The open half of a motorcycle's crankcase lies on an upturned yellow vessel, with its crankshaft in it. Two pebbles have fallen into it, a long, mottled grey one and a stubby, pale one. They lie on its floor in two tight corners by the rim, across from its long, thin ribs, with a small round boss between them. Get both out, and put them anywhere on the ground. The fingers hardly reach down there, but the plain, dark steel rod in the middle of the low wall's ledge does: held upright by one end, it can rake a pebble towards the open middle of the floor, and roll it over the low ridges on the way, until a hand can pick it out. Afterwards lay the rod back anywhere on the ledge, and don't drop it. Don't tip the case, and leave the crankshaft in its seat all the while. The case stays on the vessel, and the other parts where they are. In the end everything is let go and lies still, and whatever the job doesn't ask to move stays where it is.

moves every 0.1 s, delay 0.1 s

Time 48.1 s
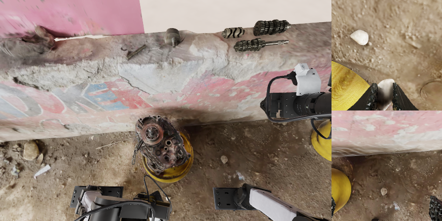C563 R587604307502587550600498500094 L484724233517598506413517454018

L510526499499501496500
L515520498498500495500
L513517498498500495500
L508515499499500497500
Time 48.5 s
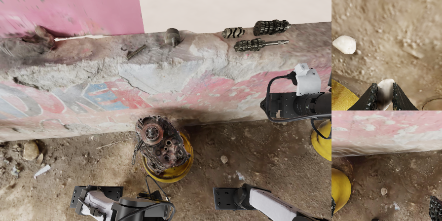C563 R587604307502587550600498500094 L485732232518598505413518454018

L505513499
L505509499
L504508500
L503509500
